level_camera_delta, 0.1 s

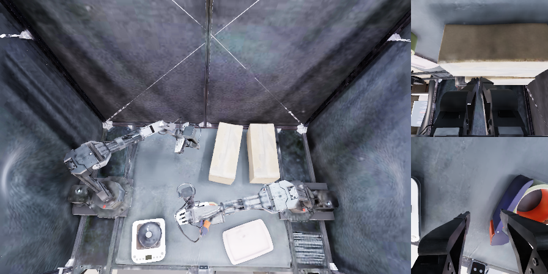R -44 1027 94, -12 99 11, 93 7 36, 39. L -19 948 398, 76 62 -18, 23 0 97, 0. Camera 1143, 2 90 43, 100 -2 0

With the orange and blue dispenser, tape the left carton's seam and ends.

R522490516495519496499 L500500500
